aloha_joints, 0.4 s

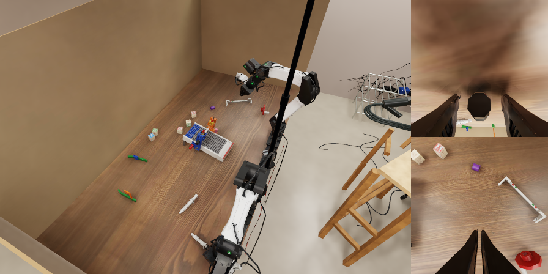R joints -18 63 58 -54 -5 -8, 265 -320 202, 49 -7 -87, -16 -99 0, 5. L joints 91 107 55 -47 24 -72, 68 514 16, 42 -12 -90, 27 96 -1, 49. Camera -65 832 1046, 31 -62 -72, -90 -44 0
[1.582, 1.869, 0.965, -0.822, 0.418, -1.255, 0.54, -0.316, 1.107, 1.005, -0.948, -0.085, -0.138, 0.06]

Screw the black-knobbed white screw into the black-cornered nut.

[1.585, 1.845, 0.959, -0.828, 0.416, -1.265, 0.36, -0.316, 1.107, 1.005, -0.948, -0.085, -0.138, 0.05]
